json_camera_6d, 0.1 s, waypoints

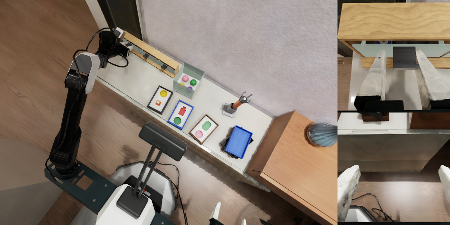R 235 380 653, 44 -53 72, 84 54 -12, 101. L -221 -370 958, 46 -50 74, 83 54 -15, 35. Camera 888, 0 -25 -97
{"right": {"position": [0.235, 0.380, 0.653], "rotation": [0.326, -0.653, -0.683, 0.835, 0.538, -0.115], "gripper": 0.101}, "left": {"position": [-0.221, -0.370, 0.958], "rotation": [0.325, -0.676, -0.662, 0.828, 0.541, -0.147], "gripper": 0.035}}

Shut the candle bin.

{"right": {"position": [0.235, 0.380, 0.653], "rotation": [0.326, -0.653, -0.683, 0.835, 0.538, -0.115], "gripper": 0.101}, "left": {"position": [-0.221, -0.340, 0.915], "rotation": [0.324, -0.674, -0.664, 0.827, 0.543, -0.148], "gripper": 0.033}}
